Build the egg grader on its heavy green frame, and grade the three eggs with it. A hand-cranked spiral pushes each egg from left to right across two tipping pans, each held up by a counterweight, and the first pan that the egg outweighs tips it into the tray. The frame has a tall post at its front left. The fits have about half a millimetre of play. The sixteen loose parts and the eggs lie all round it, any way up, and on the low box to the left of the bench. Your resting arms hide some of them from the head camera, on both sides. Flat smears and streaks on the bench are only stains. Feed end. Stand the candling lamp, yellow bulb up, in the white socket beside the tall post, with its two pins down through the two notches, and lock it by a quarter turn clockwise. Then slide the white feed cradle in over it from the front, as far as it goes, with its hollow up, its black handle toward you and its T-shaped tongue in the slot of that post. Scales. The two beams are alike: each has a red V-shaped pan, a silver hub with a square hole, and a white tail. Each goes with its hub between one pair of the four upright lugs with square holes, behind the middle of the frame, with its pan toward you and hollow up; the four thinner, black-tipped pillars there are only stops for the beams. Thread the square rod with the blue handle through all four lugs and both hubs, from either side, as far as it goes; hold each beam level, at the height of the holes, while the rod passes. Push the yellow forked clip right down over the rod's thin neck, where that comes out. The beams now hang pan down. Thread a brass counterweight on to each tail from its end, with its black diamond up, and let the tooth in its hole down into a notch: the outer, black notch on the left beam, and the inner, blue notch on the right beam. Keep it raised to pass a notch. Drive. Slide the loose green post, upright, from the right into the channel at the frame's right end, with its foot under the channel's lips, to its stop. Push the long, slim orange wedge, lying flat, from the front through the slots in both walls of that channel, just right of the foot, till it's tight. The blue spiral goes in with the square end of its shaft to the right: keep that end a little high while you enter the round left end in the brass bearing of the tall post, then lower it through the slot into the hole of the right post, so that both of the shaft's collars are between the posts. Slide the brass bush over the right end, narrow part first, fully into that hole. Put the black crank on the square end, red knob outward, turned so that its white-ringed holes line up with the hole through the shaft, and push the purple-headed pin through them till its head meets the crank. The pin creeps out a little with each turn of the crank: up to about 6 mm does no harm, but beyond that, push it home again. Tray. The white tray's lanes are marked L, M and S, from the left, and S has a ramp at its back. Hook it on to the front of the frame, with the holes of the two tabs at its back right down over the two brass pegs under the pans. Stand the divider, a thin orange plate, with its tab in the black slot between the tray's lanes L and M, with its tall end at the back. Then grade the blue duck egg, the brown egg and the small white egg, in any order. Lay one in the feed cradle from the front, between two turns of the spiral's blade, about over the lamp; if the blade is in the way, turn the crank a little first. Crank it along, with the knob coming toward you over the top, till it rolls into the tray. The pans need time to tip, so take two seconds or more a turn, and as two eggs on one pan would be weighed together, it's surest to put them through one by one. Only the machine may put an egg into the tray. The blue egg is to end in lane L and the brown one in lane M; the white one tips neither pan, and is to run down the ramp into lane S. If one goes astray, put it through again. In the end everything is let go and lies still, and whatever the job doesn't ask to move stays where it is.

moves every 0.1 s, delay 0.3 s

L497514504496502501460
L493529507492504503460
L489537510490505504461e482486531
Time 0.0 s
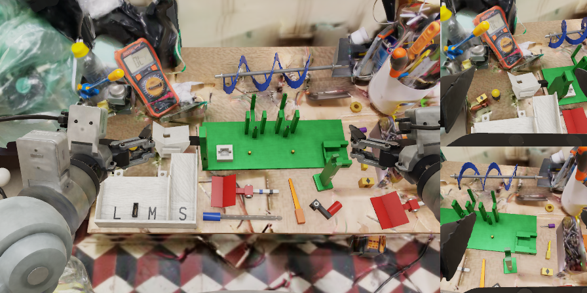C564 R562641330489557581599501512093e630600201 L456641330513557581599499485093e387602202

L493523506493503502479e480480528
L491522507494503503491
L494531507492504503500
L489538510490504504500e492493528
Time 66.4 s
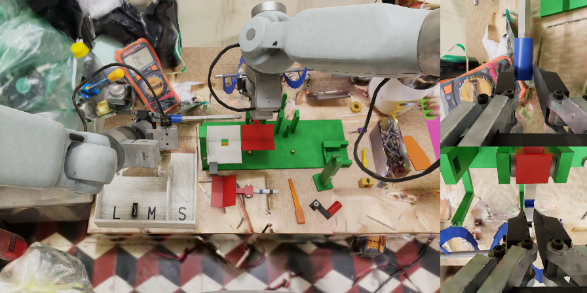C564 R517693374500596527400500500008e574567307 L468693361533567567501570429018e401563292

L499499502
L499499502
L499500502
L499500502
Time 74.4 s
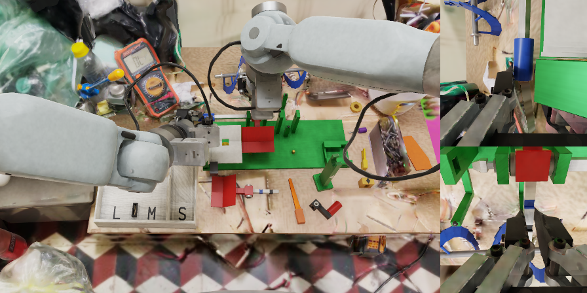C564 R517692374500596527400500500017e579577303 L486693362530567568502570429026e411570297

hold
L500501499493501498500
L501501499485502496500
L501498501483502495500
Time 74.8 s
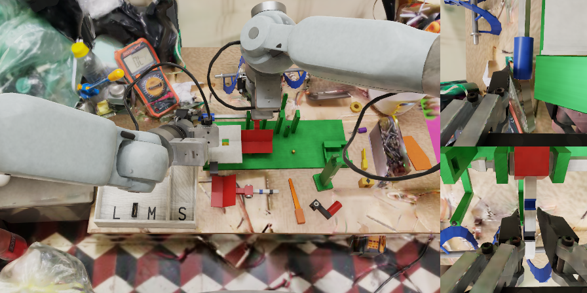C564 R517692374500596527400500500017e579577303 L486693362530567568502570429026e410569297

L501497502483502495500
L500498502483501495500
L500498502483501496500
L501499502483502496500
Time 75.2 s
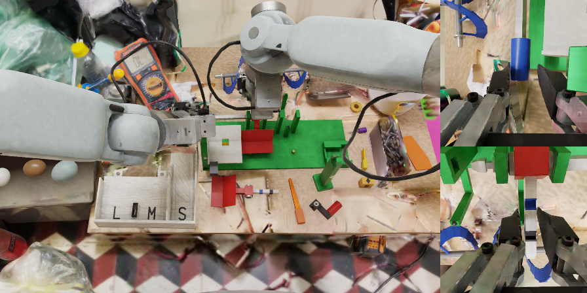C564 R517692374500596527400500500017e579577303 L487694360537579549503551414026e410563297

Re503505498 L502499503483502495500
Re503506498 L501499503483501495500e508507504
L501499502483501495500e510511504
R503501501 L501500503483501495500
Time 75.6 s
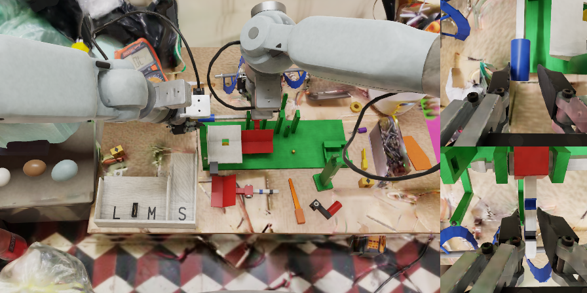C564 R517692374500596527400501500017e579577303 L487693360543586526503528404026e412561299

R503500501 L501500503483502495500
R502500500 L500500503491501497495
R502500501 L499501504498499499495
R502500501 L500500500500500500494
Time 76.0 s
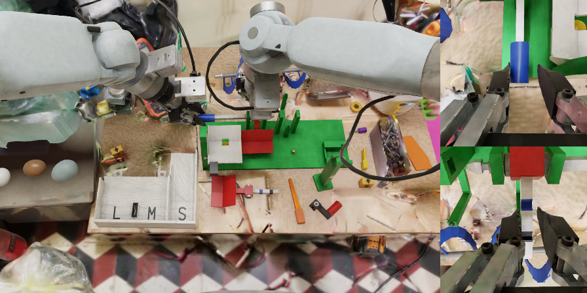C564 R517692373500596527400500500017e579579303 L488693359550587502501502400026e416564301

R502500501 L501500500500500500494
L501499500500500500494
L501499500500500500494
L501499499500500500494
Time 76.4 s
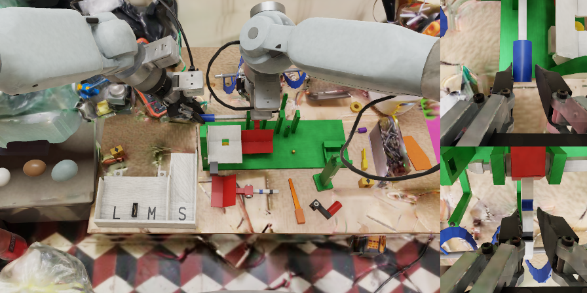C564 R517692373500596527400500500017e579579303 L487693360550586501502500400019e418566301

L502499499500500500495
L502499499499500500495
L502499499499500500507
hold
